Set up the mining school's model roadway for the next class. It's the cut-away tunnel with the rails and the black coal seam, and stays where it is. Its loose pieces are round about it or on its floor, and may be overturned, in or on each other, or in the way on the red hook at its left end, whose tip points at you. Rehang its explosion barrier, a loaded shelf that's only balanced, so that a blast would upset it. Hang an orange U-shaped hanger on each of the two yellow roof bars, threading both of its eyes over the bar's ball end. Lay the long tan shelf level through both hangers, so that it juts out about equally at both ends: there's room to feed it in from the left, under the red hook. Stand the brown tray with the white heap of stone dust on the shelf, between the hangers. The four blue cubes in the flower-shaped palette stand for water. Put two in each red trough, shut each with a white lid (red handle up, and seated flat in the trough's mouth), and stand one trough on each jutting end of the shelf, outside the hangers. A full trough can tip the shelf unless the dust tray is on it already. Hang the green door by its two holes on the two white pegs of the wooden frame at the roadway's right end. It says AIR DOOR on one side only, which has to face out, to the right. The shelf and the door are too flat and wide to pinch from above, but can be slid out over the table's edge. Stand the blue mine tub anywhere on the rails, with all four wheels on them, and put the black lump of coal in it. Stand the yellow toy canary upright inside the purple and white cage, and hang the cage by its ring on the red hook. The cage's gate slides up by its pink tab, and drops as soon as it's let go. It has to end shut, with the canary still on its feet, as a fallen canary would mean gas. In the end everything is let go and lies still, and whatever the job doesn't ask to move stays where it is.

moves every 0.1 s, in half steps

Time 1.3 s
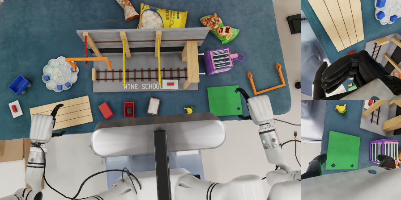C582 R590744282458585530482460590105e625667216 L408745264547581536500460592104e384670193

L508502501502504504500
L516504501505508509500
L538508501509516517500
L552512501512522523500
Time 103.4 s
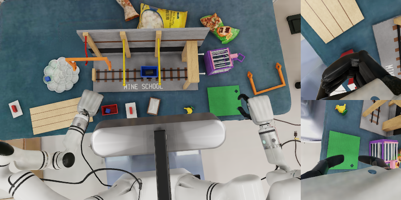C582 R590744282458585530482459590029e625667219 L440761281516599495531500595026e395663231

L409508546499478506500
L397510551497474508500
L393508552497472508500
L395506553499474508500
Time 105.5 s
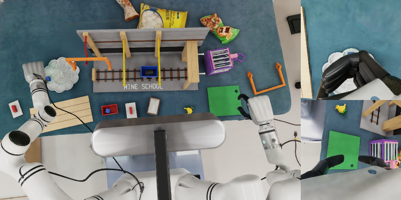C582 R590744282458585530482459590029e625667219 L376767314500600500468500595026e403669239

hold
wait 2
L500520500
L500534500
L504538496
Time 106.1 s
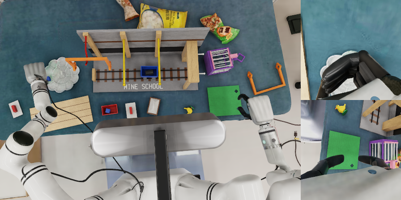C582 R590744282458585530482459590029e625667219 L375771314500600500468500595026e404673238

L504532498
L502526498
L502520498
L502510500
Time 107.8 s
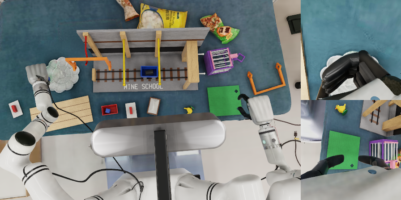C582 R590744282458585530482459590029e625667219 L376773313501600499468501595019e404674238

L498496504
hold
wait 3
L500486500
L500474500
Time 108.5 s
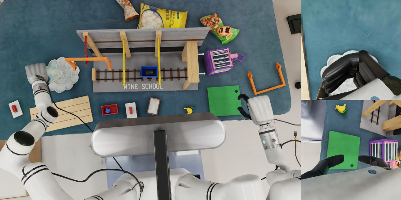C582 R590744282458585530482459590029e625667219 L376771314501600499468501595019e404672238

L504468498502506502490
L511470495502512502490
L525480486500522502490
L536486479500530502490
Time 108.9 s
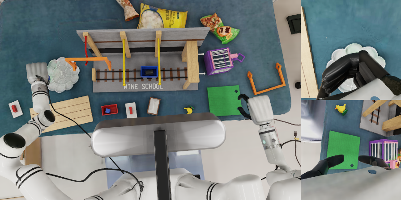C582 R590744282458585530482459590030e625667219 L381766312499600500480500598019e400667236

L551494471502536502490
L557496465502540502490
L566500462500542500490
L566498460500542502490
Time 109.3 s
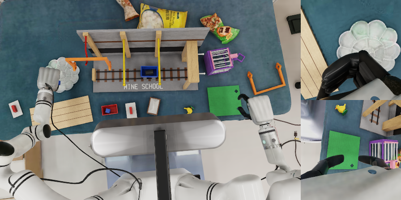C582 R590744282458585530482459590030e625667219 L394765306499600502510498600019e395664230

L568500456500544502490
L572500454500544500490
L572498454500546502490
L576496455500546500490
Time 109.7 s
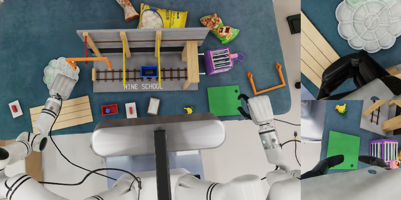C582 R590744282458585530482459590030e625667219 L410764297499600503541498591019e393662228

L576494459500546500490
L578492463498548500490
L581490467500548500490
L579490469500548500490
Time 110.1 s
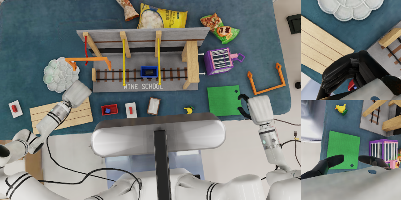C582 R590744282458585530482459590030e625667219 L426762290501600502569498572019e395660230

L581492467498548500490
L581492469500548500490
L581500467498548500490
L581508465498548500490
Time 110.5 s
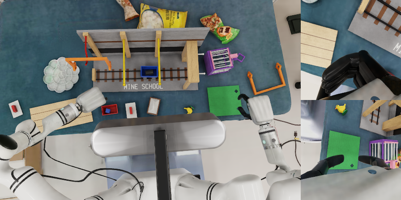C582 R590744282458585530482459590030e625667219 L442761284501600501589499545019e400659236

L573514467498544500490
L565520468498540500490
L548526476498532502490
L538528481498526502490
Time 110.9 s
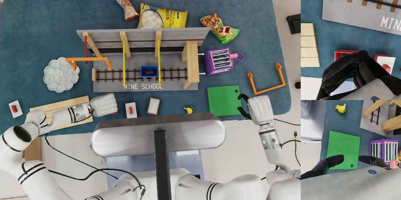C582 R590744282458585530482459590030e625667219 L453765279500600501598500521019e406663242

L521530488498516502490
L511532491498508500490
L505528492
L503522492
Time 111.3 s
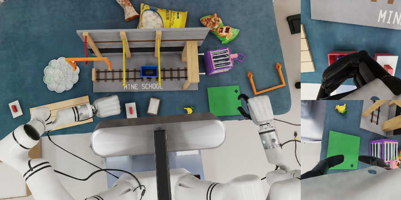C582 R590744282458585530482459590030e625667219 L455770279500600501599500515019e409668243

L501512494
L501506494
L501504494
L501504494
L501504494
L501504494
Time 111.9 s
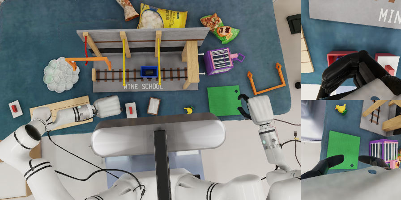C582 R590744282458585530482459590030e625667219 L455771278500600500599500515019e409669243

L500502496
hold
L500500498500500500518
L500500498500500500518
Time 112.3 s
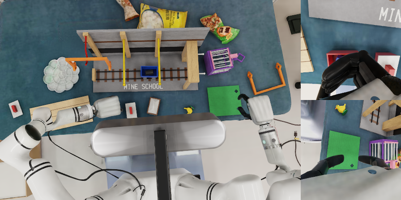C582 R590744282458585530482459590030e625667219 L455771278500600500599500515022e409669243

L500500500500500500514
hold
hold
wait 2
L500490500
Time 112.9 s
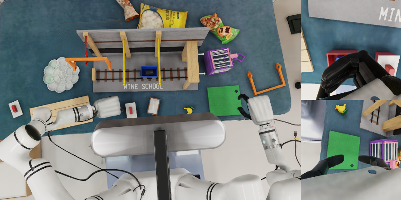C582 R590744282458585530482459590030e625667219 L455771277500600499599500515026e409668243

L500478502
L497458506
L497446506
L497454506
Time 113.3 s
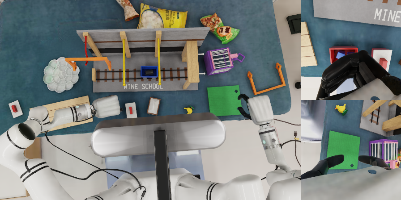C582 R590744282458585530482459590030e625667219 L456763277501600499599499515026e408662244

L497466506
L498484504
L498494504
hold
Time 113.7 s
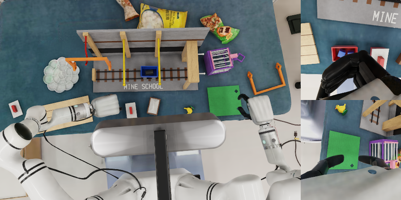C582 R590744282458585530482459590030e625667219 L455760278500600500599500515026e407658243

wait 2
L484496499500494502500
L470494495500490502500
L434488492499478506506
L409482490501468508506
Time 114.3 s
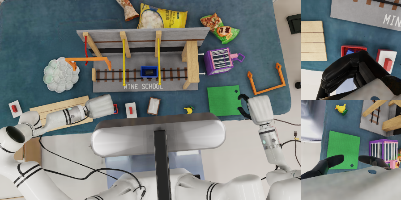C582 R590744282458585530482459590030e625667219 L447758276498600500597502525028e404654240

L383478487501458510507
L373476484499454510506
L369476484499454510507
L371478484503454510506
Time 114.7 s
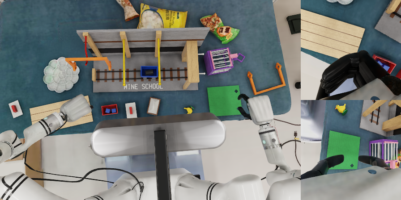C582 R590744282458585530482459590030e625667219 L422753274491600499584508554033e396646230

L379486481507454509506
L386494477507454507505
L406510473514456503506
L422522475522458502506e460552430
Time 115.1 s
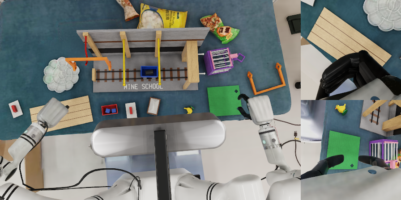C582 R590744282458585530482459590030e625667219 L399753270484599505563506577036e390648219

L430534474518456498507e466564433
L425536483516452499506
L420528499514450501506
L419524509510450501505
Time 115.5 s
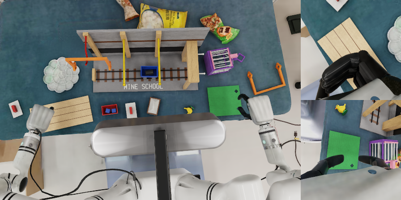C582 R590744282458585530482459590030e625667219 L383759268480597509534498594040e385659209

L412516518506452503507
L412518518502450502506
L410516522502450502507
L413514526502452500506
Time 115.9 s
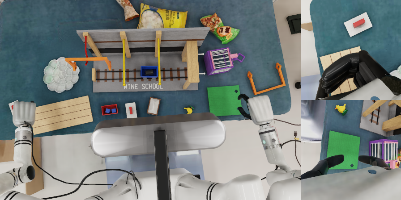C582 R590744282458585530482459590030e625667219 L363762272475597503498497600044e386664210

L415510532500454502507
L415510532498454500506
L429512530496458498506
L442512525496462498505
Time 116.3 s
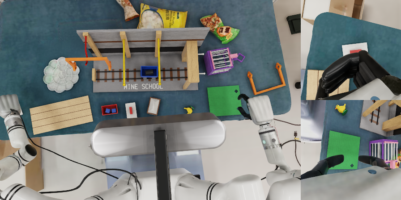C582 R590744282458585530482459590030e625667219 L345764277474596492467499594048e388666216

L468518517498476496505
L485524509500488496500
L496518502
L502508502
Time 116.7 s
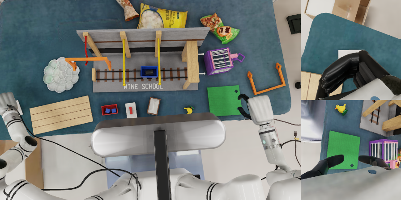C582 R590744282458585530482459590030e625667219 L342767278476596489459500591049e390669219

L504502504
L504502504
L504500504
hold
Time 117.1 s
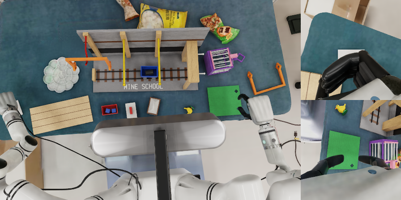C582 R590744282458585530482459590030e625667219 L342767278476596489459500591049e390670219

hold
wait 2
L494524497
L489548493
L491550487
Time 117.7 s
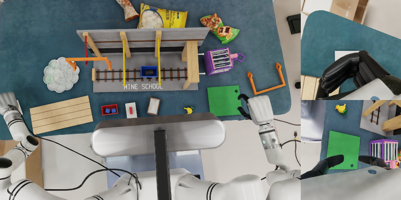C582 R590744282458585530482459590030e625667219 L340772279476597490459499591049e391675219

L495540489
L495520493
L497510492
L497502494498500500460
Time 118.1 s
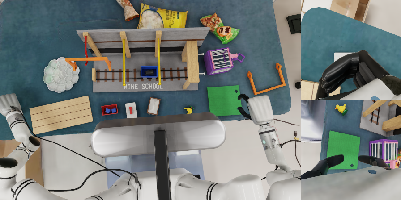C582 R590744282458585530482459590030e625667219 L340776278477597490459500591041e392679219

L496502496498500500460
L496500496498500502473
L498500496498500502474
L498500498500500500474
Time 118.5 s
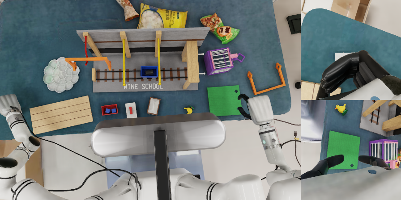C582 R590744282458585530482459590030e625667219 L340776278476597489459500591031e392678219

L500484500
L498466498
L494442501
L491426505
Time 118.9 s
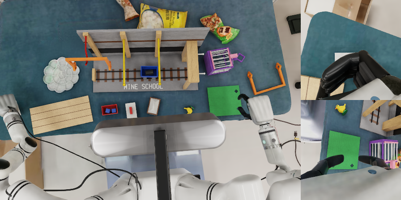C582 R590744282458585530482459590030e625667219 L341769277478597488459501591031e390672218

L493448505
L493476505
L500496504
L500498504
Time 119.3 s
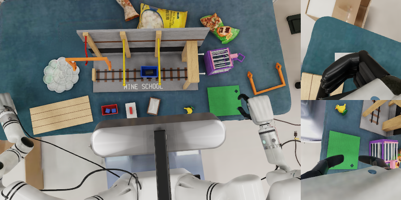C582 R590744282458585530482459590030e625667219 L340765277477597489459500591031e389667218

L500498504
L500498504
L500498504
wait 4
L512500501500506500490
L524500502500512500490
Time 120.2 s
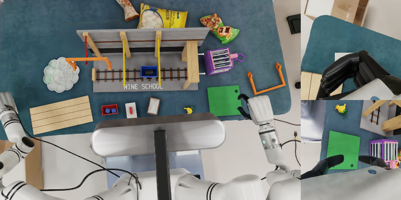C582 R590744282458585530482459590030e625667219 L342765278476597490462500592031e389667218

L550498503498524498490
L566496504496534498490
L584494504496544500490
L592494502498548500490
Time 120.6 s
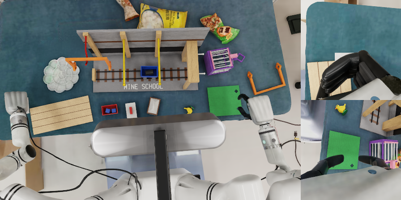C582 R590744282458585530482459590030e625667219 L358764280476597495488502599031e388664216

L598494501498548498490
L598494501498548500490
L599492499500550500490
L601492497500550500490
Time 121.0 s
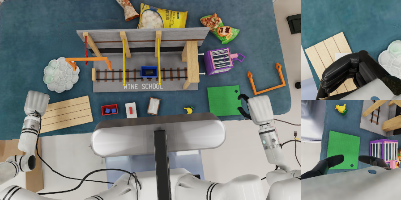C582 R590744282458585530482459590030e625667219 L379763281477597503524503597031e387661215

L601492497500548500490
L605492498500548498490
L603492497502550498490
L603492497502550500490
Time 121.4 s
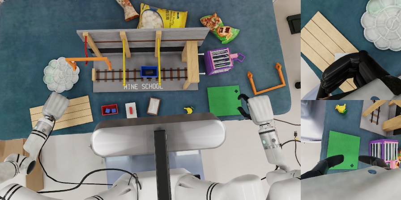C582 R590744282458585530482459590030e625667219 L401762280480597512556502583031e388660218

L603492495502550500490
L607494494500550498490
L605496494502550498490
L605496494502550498490
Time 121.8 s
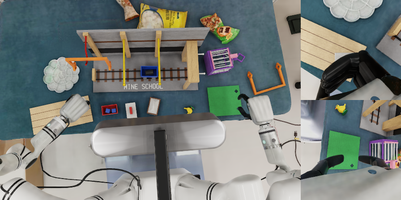C582 R590744282458585530482459590030e625667219 L422760280486597519582500558031e391660224

L607502490502550500490
L609506490502550500490
L601514489502546500490
L593520488502544500490
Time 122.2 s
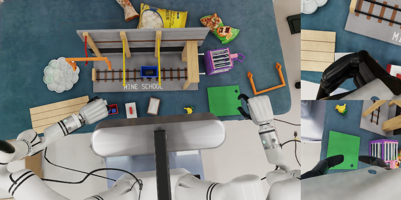C582 R590744282458585530482459590030e625667219 L443762278493597525596500527031e397662233

L567520488500530500490
L545514492500520500490
L518508496500510500490
L506502497
